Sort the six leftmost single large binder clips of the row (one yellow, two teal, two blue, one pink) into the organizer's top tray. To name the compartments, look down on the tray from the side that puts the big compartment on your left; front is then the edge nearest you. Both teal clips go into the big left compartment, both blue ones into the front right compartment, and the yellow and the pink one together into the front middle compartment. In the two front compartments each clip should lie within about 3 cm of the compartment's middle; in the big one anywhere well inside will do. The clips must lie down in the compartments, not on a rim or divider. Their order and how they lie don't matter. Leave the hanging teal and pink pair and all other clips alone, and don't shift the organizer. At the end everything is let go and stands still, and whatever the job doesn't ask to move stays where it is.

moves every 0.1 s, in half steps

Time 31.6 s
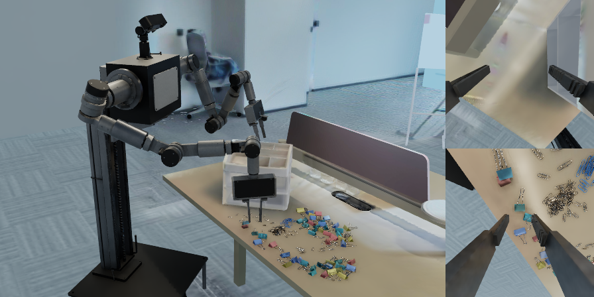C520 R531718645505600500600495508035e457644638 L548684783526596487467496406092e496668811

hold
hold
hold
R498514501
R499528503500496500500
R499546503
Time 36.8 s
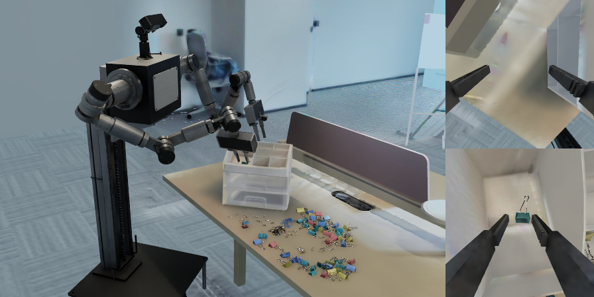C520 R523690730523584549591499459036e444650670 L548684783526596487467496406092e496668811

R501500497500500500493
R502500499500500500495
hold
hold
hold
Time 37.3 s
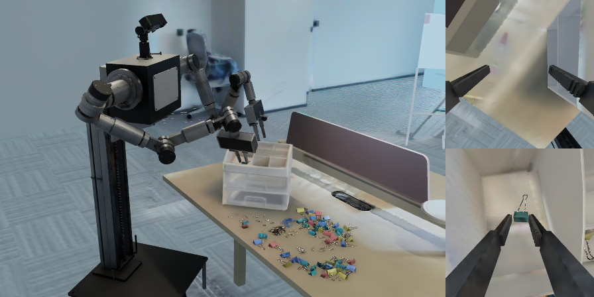C520 R523691730523585548591499459026e445650670 L548684783526596487467496406092e496668811

hold
R500484500
R500468500
R500442500
R500420500
R501426480
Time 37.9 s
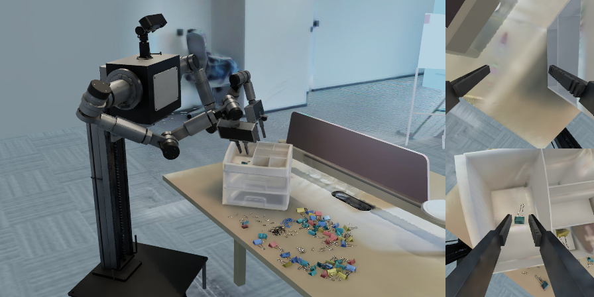C520 R524677729523585548591499459026e449646669 L548684783526596487467496406092e496668811

R502440459e527484469
R502462418e525500446
R504480383496500501500
R506492370492500503514
R507496363490498502514
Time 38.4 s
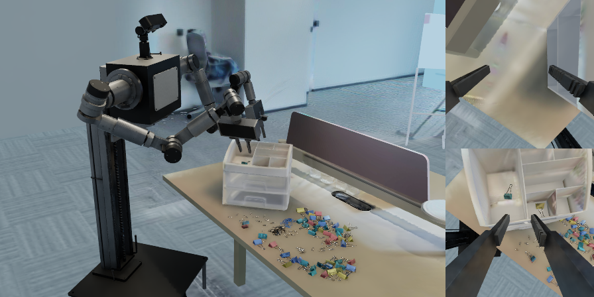C520 R524670706522586546591499459034e454645657 L548684783526596487467496406092e496668811

R509506361488496502511
R512512364486496503505
R514530365484496504500
R515542371484496504500
R517560377484496504500
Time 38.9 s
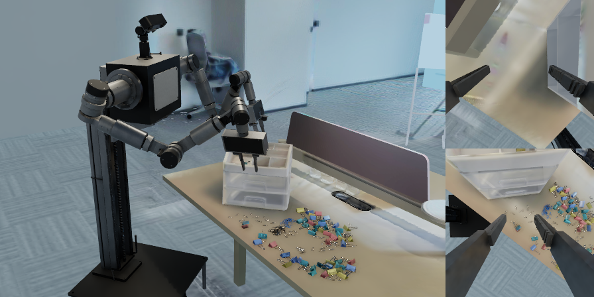C520 R528677667517592534594496465044e457644636 L548684783526596487467496406092e496668811

R519572382484496504500
R521582394487496505500
R523588400489496504500e495500470
R522594413492498501500e494502479
R520596427494500500500
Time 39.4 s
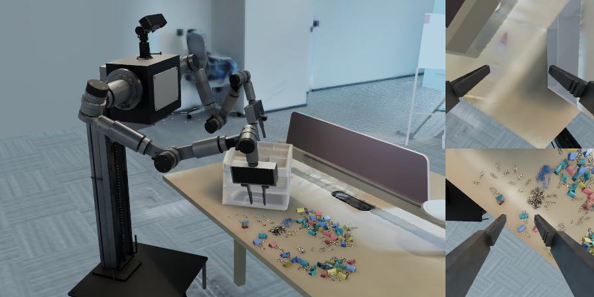C520 R534700641514596524595494469044e456644626 L548684783526596487467496406092e496668811

R517594464
R514588497
R510562509
R505540509
R502520506
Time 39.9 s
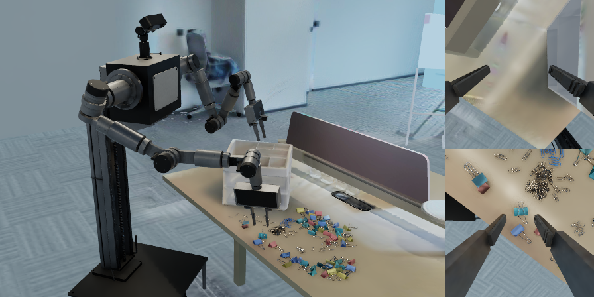C520 R536718638513596523595494468044e456645626 L548684783526596487467496406092e496668811

R499504503
hold
hold
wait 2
R501514504498498501500
R502526506
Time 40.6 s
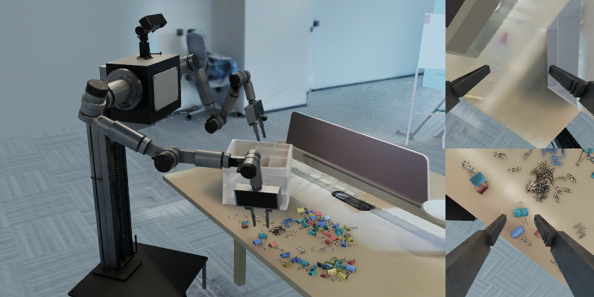C520 R536720639513596523595494469044e457644626 L548684783526596487467496406092e496668811

R504542511
R507558514501498502500
R506544511
R504526505
R501512504499500498495
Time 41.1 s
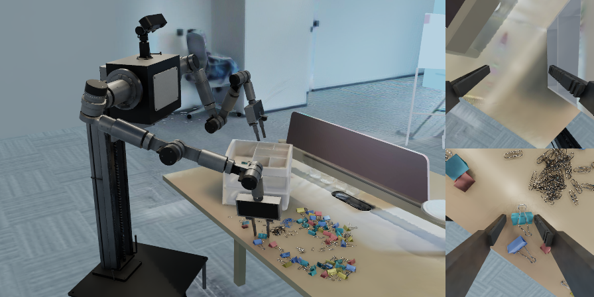C520 R538731641513597523595495470043e460639627 L548684783526596487467496406092e496668811

R501502502500500500495
R502500499500500500489e504494501
R498502501500500500489
R500500500500500500489
R498500501500500500489
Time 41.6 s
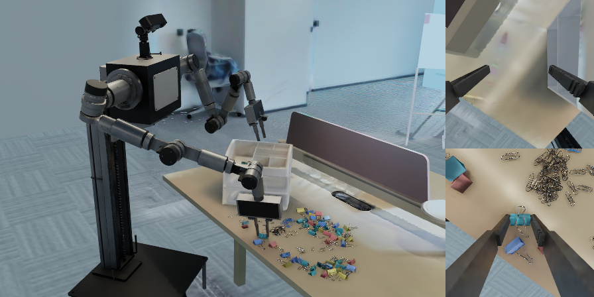C520 R539731641513597523595494470031e460639628 L548684783526596487467496406092e496668811

R500500500500500500489
R500500500500500500495
R500500500500500500495
R500500500500500500495
R500500500500500500505
R500486500
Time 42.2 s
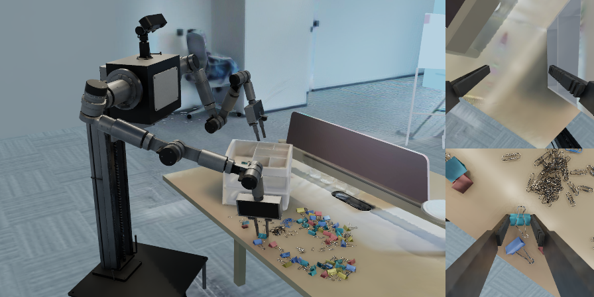C520 R538730641513597523595494470031e460639628 L548684783526596487467496406092e496668811

R499470503
R497446514
R494424525
R489406546504504499500
R484398566508508499500
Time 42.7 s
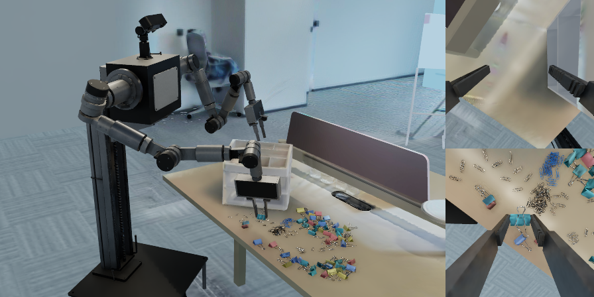C520 R537711649514596524594494467031e456645631 L548684783526596487467496406092e496668811

R484400578511510496500
R485404586513510495500
R481410594513512495500
R479416599515514495500e491508563
R478422604516514496500e489506570
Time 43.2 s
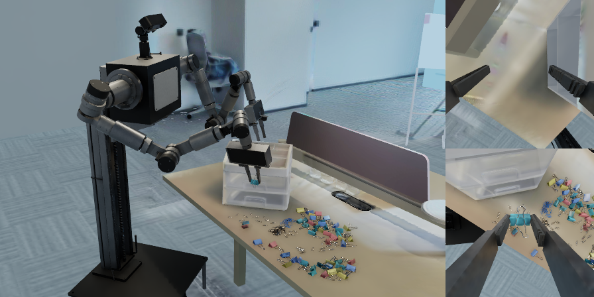C520 R531686674522592534589496455031e454648644 L548684783526596487467496406092e496668811

R478428608516514496500
R477438613515512495500
R476444620513512495500
R474458622509510497500
R473468625509506497500
